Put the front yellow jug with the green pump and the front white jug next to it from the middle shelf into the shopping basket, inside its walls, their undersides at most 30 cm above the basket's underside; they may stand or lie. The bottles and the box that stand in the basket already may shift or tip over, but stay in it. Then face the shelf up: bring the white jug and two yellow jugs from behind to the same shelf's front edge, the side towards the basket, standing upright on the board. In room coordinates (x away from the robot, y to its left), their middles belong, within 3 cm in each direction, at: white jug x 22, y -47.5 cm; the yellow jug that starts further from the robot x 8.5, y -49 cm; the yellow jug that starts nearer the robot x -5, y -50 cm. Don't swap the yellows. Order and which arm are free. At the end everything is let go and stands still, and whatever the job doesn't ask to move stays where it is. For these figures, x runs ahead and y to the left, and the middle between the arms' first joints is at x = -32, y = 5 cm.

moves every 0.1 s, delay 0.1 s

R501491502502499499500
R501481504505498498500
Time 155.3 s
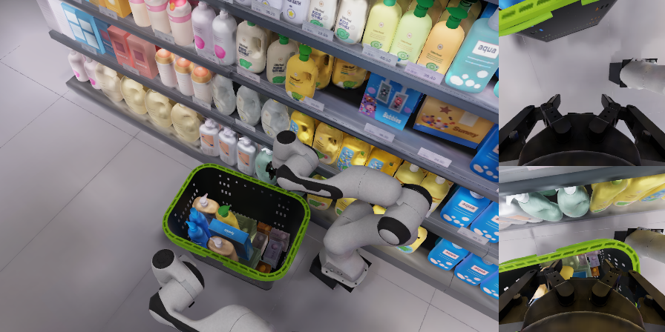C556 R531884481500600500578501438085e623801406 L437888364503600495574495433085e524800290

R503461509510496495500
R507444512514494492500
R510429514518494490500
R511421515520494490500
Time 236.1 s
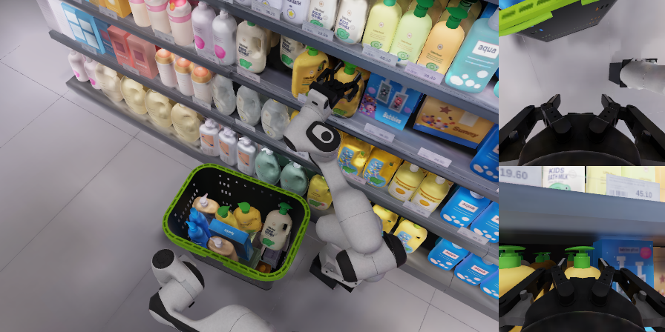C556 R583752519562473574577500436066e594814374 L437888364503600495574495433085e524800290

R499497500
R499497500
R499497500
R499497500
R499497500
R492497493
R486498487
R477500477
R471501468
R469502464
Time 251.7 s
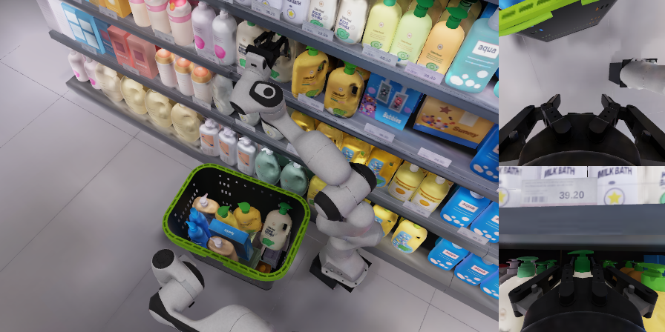C556 R526744560544470584588498453029e576795423 L437888364503600495574495433085e524800290

R512513494
R512514494
R512515493501501503490
R512515493501501503490
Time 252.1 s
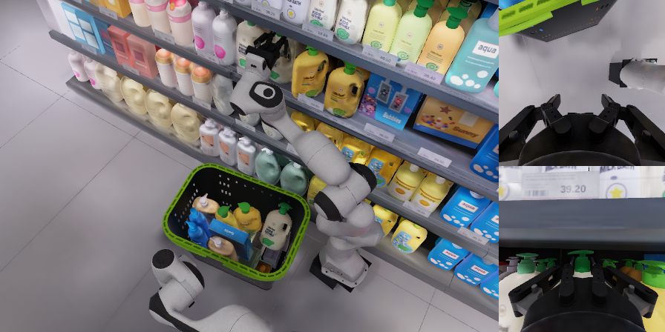C556 R526747561544471585588497453029e576795423 L437888364503600495574495433085e524800290

R512512492501501503490
R512510493501501503490
R512507493502501503490
R513506493502501503490
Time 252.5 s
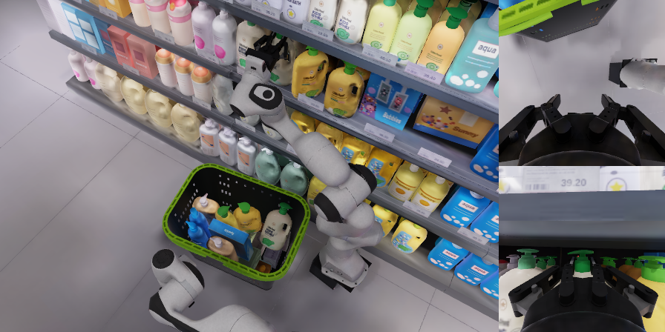C556 R526748560545471585588497453029e576795422 L437888364503600495574495433085e524800290

R512506494502501503490
R512506494501501503490
R510505494
R507505495
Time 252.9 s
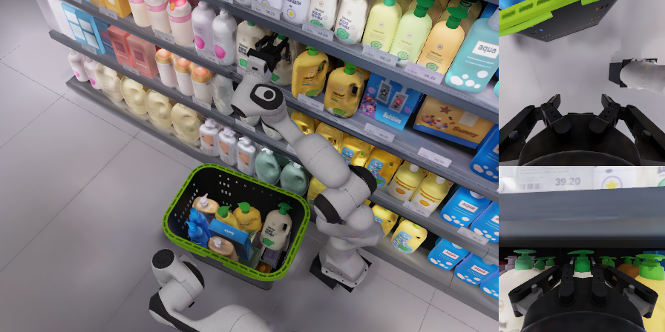C556 R527749560545471584588499453029e576795421 L437888364503600495574495433085e524800290

R504505497
R502505500
R500505502
R500505504
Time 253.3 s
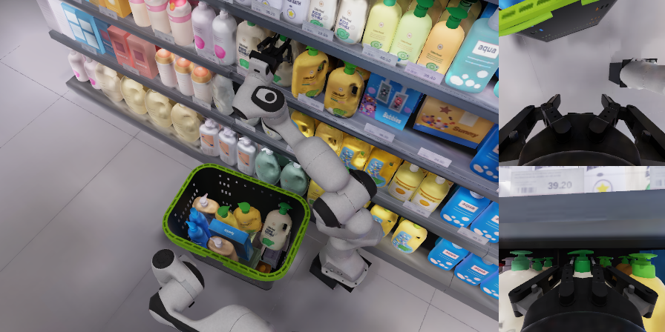C556 R529748558546470584588500452029e575796418 L437888364503600495574495433085e524800290

R500505505
R499505504
R499505504499500500537
R499505504499500500537
R499505504499500500537
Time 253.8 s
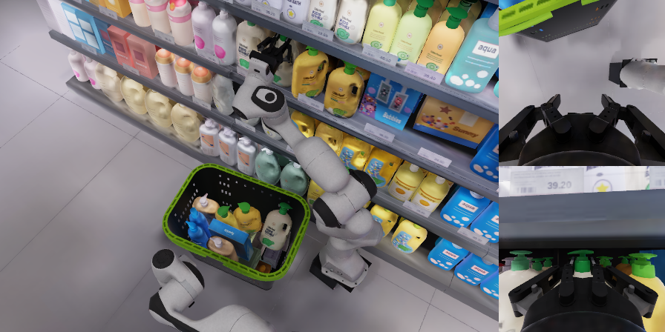C556 R529748558546470584588500452041e575796418 L437888364503600495574495433085e524800290

R499505504499500500525
R498505503499499500512
R497504503
R497503502
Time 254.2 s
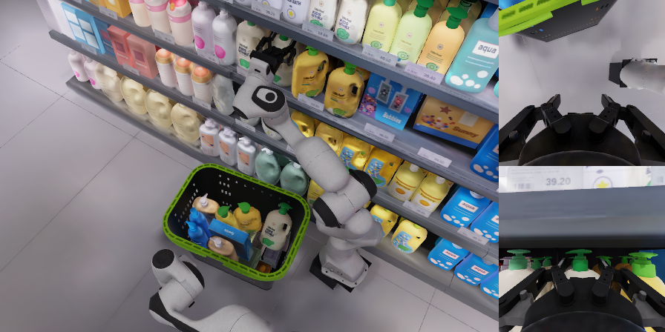C556 R530749558546470583587500451066e575796418 L437888364503600495574495433085e524800290

R497502502
R497501501
R498501501
R498501501
hold
R496501495500500501508
R492500488500500501508
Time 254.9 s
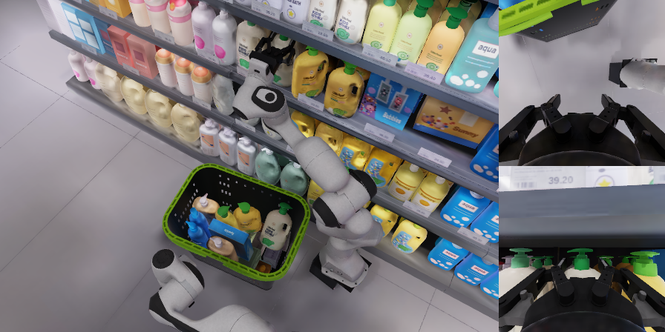C556 R529750558546470584588499452066e575796417 L437888364503600495574495433085e524800290

R485500475500500501508
R481499463
R484497461
R484496455501503499500
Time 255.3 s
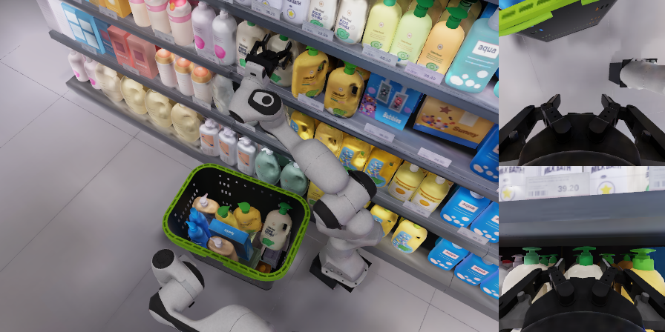C556 R524751554544472585589501454074e575796416 L437888364503600495574495433085e524800290

R485496453501504498500
R486498453501504498500
R492499464501504498500
R495499468501503498500
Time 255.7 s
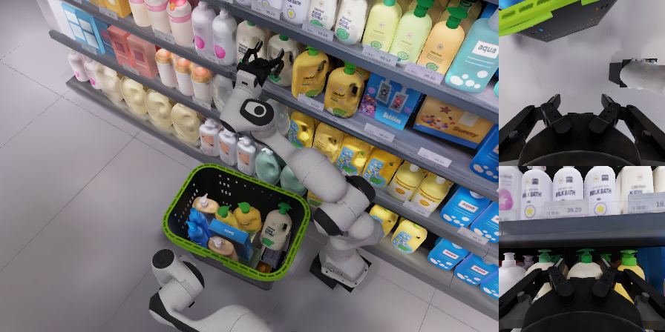C556 R516750542544472585589501455074e574797411 L437888364503600495574495433085e524800290

R497499472500504498500
R498499473500504498500
R497499474500504498500
R498498475501503498500
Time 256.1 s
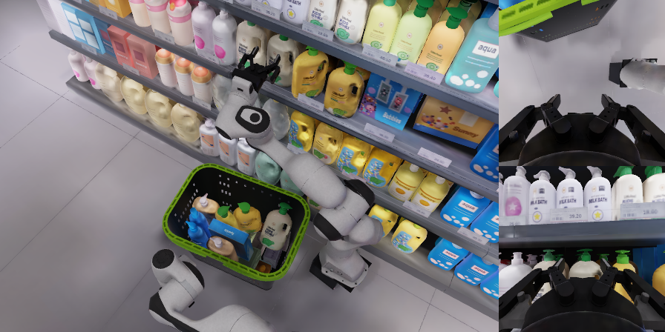C556 R514750537544472585589501454074e574798408 L437888364503600495574495433085e524800290

R500497479501503498500
R502497481501503498500
R502498482500504498500
R502499482500504498500
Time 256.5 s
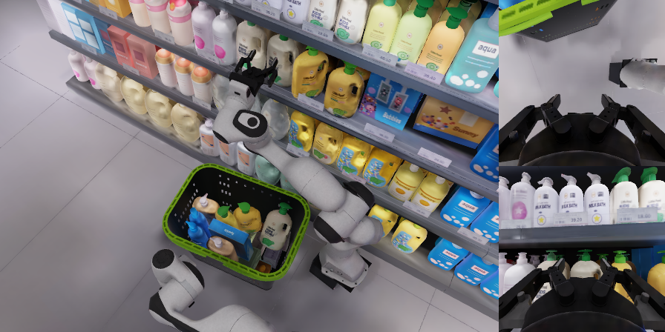C556 R512750533544472585589501455074e574799407 L437888364503600495574495433085e524800290

R501499482500504498500
R502498483501503499500
R503497485501503499500
R505497487501503499500
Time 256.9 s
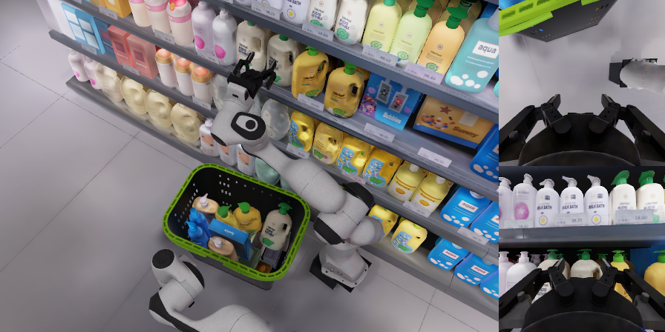C556 R510750531544472585589501454074e574799406 L437888364503600495574495433085e524800290

R506497489501503499500
R506497490500503499500
R506497490500503499500
R506497490500503499500
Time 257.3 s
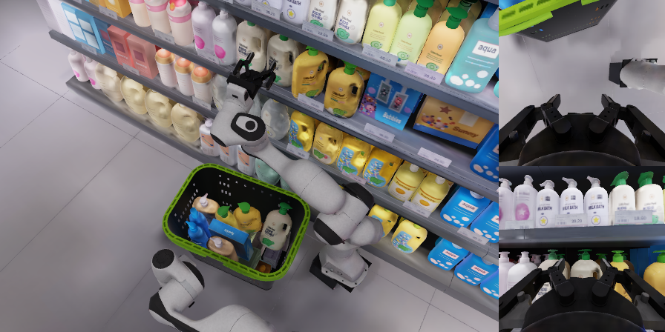C556 R511750530544472585589501454074e574799405 L437888364503600495574495433085e524800290

R505497491501503499500
R504498493
R503499497
R502501500
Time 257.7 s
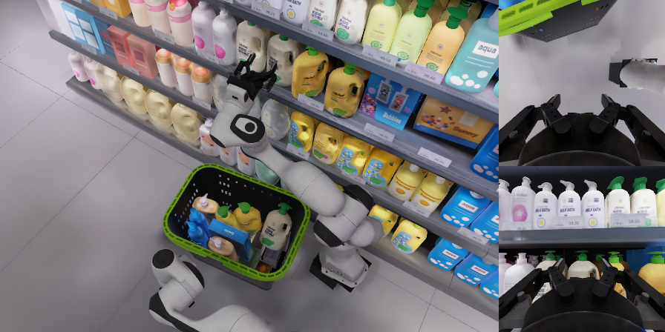C556 R511749528546471584588500452074e574800404 L437888364503600495574495433085e524800290

R501502502
R501501502
hold
hold
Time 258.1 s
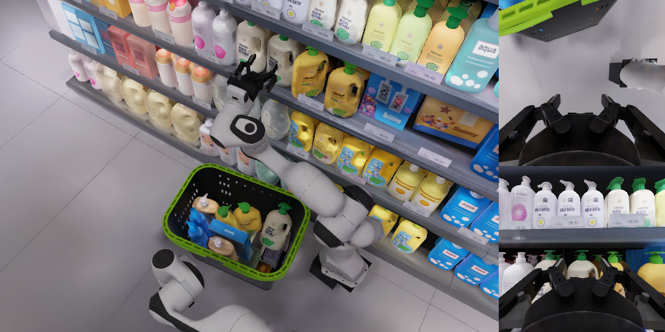C556 R512750528546471584588500452074e573800404 L437888364503600495574495433085e524800290

hold
hold
hold
hold
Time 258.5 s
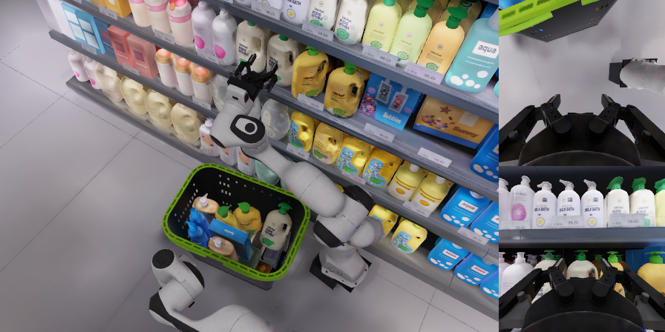C556 R512750528546471584587500452074e574800404 L437888364503600495574495433085e524800290

hold
hold
hold
hold
